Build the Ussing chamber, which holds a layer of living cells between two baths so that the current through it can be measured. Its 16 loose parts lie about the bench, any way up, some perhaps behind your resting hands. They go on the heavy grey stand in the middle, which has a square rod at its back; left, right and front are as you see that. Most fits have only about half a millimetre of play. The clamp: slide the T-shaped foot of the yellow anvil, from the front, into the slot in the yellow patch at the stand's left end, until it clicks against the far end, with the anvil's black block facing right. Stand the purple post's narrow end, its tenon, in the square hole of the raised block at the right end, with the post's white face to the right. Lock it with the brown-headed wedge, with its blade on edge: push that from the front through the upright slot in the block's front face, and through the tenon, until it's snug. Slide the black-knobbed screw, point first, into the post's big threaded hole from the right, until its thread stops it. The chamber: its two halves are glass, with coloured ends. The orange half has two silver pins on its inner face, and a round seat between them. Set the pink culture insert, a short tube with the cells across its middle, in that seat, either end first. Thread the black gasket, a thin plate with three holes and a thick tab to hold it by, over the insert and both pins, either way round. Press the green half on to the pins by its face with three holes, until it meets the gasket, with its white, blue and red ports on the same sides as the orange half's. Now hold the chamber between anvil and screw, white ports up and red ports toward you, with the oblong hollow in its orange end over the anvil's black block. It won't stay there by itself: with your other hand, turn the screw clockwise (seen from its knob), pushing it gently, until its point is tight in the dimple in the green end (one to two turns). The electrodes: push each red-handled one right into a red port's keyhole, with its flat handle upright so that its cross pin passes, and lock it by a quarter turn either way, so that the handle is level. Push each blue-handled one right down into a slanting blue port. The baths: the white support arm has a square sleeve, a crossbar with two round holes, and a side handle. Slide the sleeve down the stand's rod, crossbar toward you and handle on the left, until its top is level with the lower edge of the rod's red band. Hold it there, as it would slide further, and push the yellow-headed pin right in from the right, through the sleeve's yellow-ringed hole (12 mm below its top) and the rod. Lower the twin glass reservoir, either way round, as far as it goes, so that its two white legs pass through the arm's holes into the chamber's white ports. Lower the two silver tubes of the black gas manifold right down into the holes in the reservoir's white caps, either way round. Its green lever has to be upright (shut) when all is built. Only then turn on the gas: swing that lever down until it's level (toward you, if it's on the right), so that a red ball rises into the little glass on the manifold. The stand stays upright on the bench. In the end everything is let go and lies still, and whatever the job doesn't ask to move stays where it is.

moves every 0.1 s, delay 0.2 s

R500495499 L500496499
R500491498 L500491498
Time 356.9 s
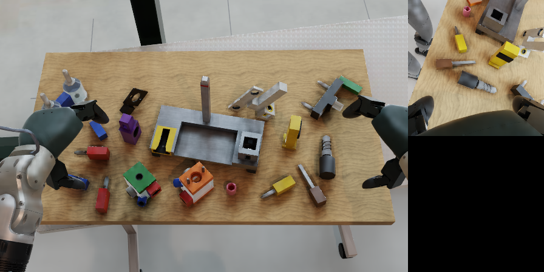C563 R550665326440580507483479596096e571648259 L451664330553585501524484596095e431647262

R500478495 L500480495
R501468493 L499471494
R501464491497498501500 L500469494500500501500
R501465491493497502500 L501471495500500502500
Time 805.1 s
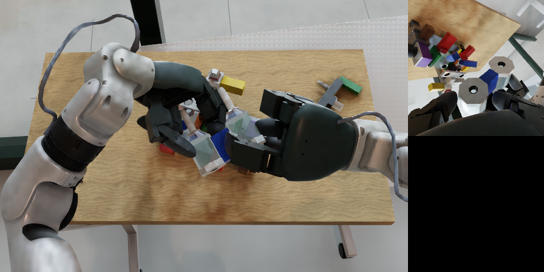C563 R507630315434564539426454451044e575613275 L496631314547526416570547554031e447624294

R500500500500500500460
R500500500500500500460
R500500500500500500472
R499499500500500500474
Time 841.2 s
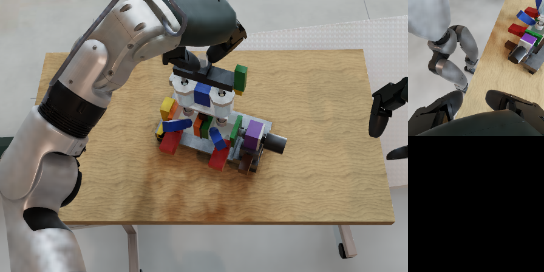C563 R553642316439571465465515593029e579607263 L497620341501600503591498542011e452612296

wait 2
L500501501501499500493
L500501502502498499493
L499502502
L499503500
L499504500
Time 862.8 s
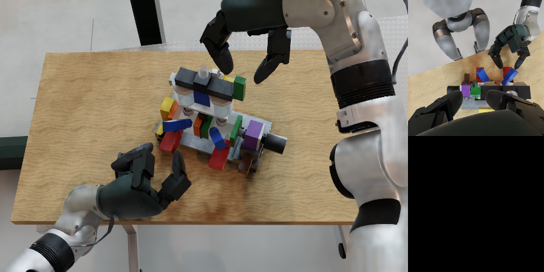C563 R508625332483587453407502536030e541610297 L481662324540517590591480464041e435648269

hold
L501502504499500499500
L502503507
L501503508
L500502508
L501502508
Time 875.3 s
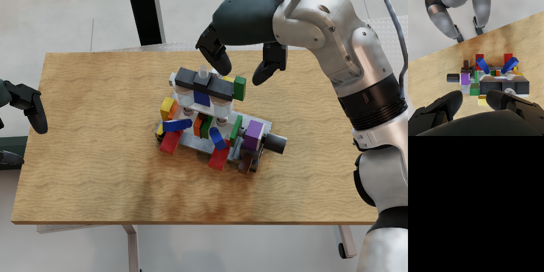C563 R508625332491596475407501537030e548614296 L435641322558574468535513593045e423610265

hold
R500503499502500500500
R500506497503500500500
R499509496
R498510497
R498507498
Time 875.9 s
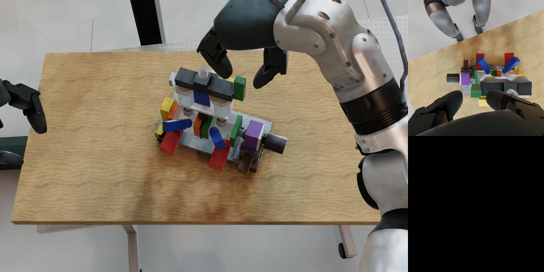C563 R508628331491597476407500537030e550616296 L435640322558575468535513593045e423610265

R499504499
R499502500500501499495
R500501500500501499495
R500501500500500499492
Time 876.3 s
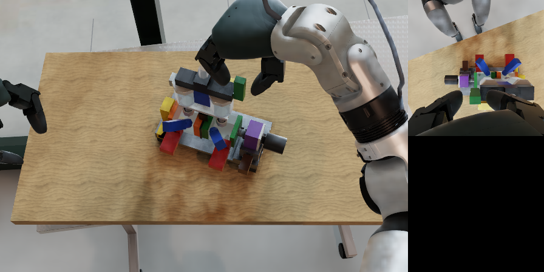C563 R507629331491597477407500537030e551618295 L435640322558575468535513593045e423610265

R500501500500500499495
R500502500500500499495
hold
hold
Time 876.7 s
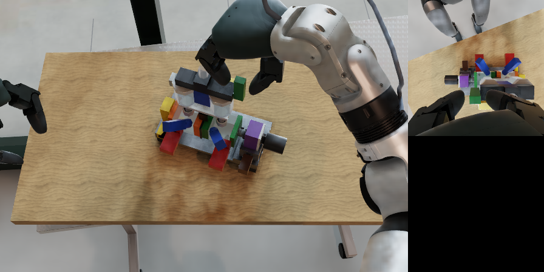C563 R507629331491597477408500538026e551618295 L435640322558575468535513593045e423610265

hold
hold
R500500500500500500495
R500500500500500500495
R500500500500500500492
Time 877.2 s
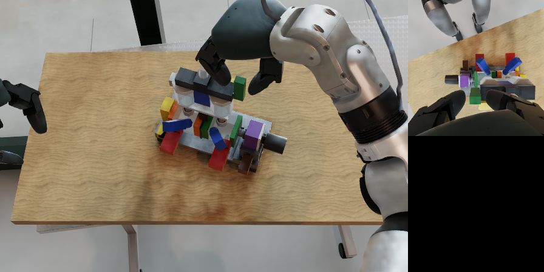C563 R507629331491597477408501538024e551618295 L435640322558575468535513593045e423610265

R500500500500500500492
R500500500500500500492
R500500500500500500494
R500500500500500500495
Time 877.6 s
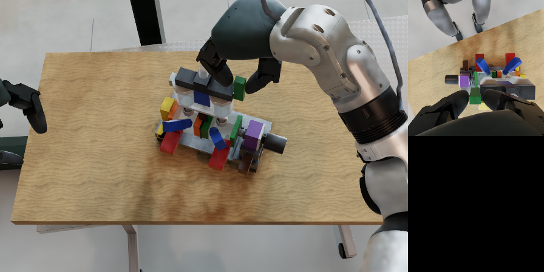C563 R507629331491597477408501538014e551618295 L435640322558575468535513593045e423610265

R500500500500500501495
R500500500500500501495
R500499500500500501495
R500499500500500500495
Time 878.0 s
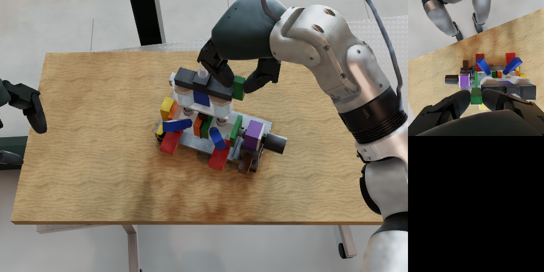C563 R508629331491597477408501538012e551618295 L435640322558575468535513593045e423610265

R499500498503500499506
R498500496506501498500
R497501494511501496500
R496501492514501494500
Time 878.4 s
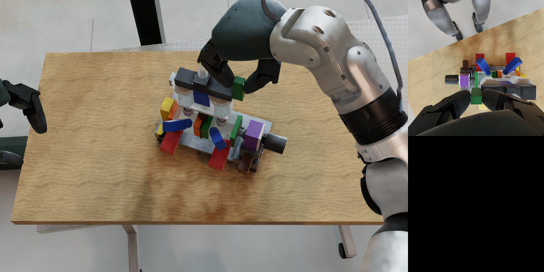C563 R507630331492598480408500538012e552618295 L435640322558575468535513593045e423610265

R496503492516500493500
R496504491517500493500
R496506492517500493500
R496507492517500493500
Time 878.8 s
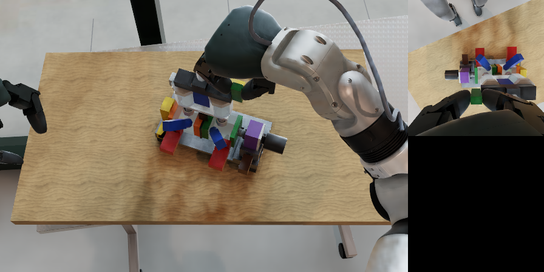C563 R507630329499600498408499539012e554620294 L435640322558575468535513593045e423610265

R496508493516500493500
R497509494516499493500
R497510495516499493500
R498511496517500493500
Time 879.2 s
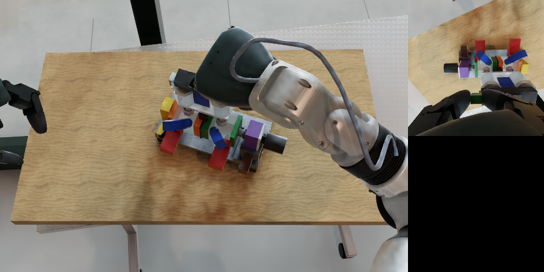C563 R506633327508597521408499539012e556623292 L435640322558575468535513593045e423610265

R498511497517500493500
R499511498517500493500
R499511499516500493500
R500511500517501494500
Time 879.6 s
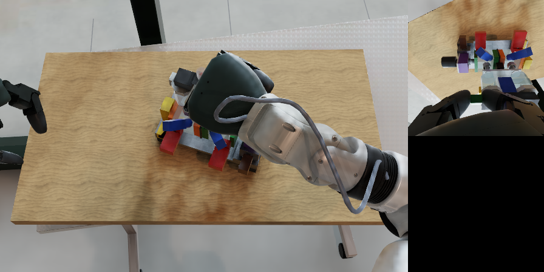C563 R506635326514591538408499538012e557626291 L435640322558575468535513593045e423610265

R500510500514501495500
R499508500512500495500
R499505500506500497500
R499504500503500498500
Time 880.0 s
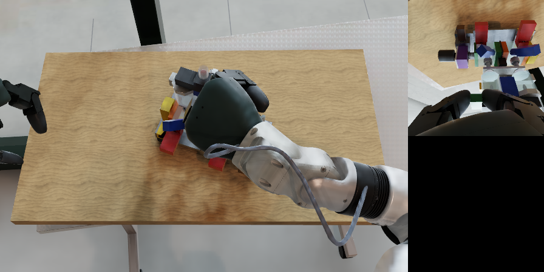C563 R506638327520582553408498539012e558628290 L435640322558575468535513593045e423610265

R499503500
R499503500
R499503500
R499503500
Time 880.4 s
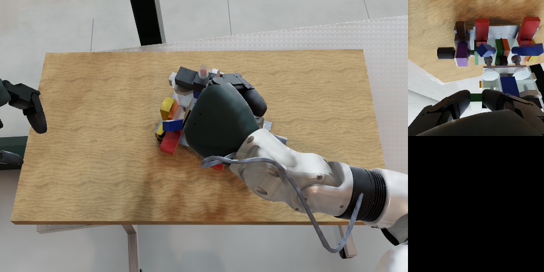C563 R506638327522580556408498539012e558629290 L435640322558575468535513593045e423610265

R500502500
hold
hold
R500501500499500500522
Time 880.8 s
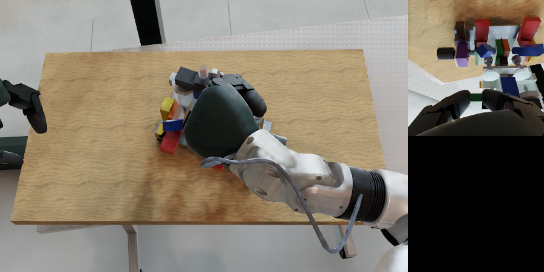C563 R506639327522580556408498539012e557629290 L435640322558575468535513593045e423610265

R500501500499500500522
R498498495500499500515
R497495491500500500511
R496491485499501502508
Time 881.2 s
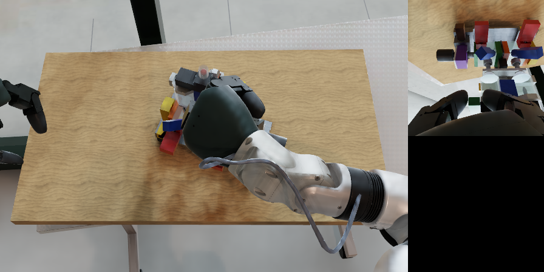C563 R506639327522581555408499538020e557630291 L435640322558575468535513593045e423610265

R495487483498503503507
R504482485492507508506
R513479489487511513506
R527484491480514518505
